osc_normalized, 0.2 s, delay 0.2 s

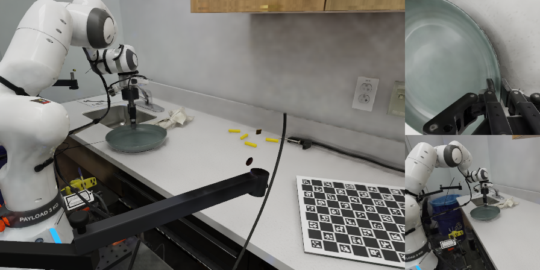R 517 357 36, -19 -30 -94, 46 82 -35, 15. Camera -133 -690 484, 67 64 -38, 69 -72 0

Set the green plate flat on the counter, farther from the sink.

[-0.001, -0.023, 0.072, 0.004, -0.001, 0.003, 1.00]
